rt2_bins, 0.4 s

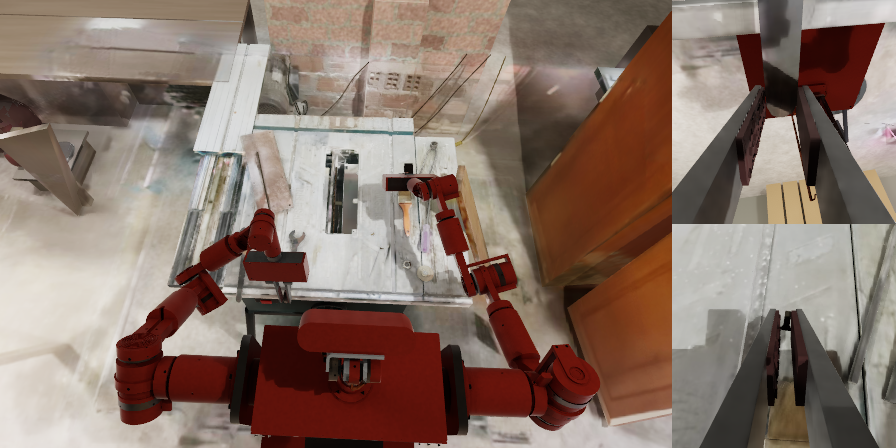R 711 -177 43, 68 5 -73, 6 -100 -1, 6. L 268 178 41, -35 -11 -93, -4 -99 13, 18. Camera -89 27 1156, 48 1 -88, 4 -100 1

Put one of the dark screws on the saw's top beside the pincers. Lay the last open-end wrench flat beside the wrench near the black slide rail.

0 156 123 118 128 107 126 255 126 191 124 127 128 128 251
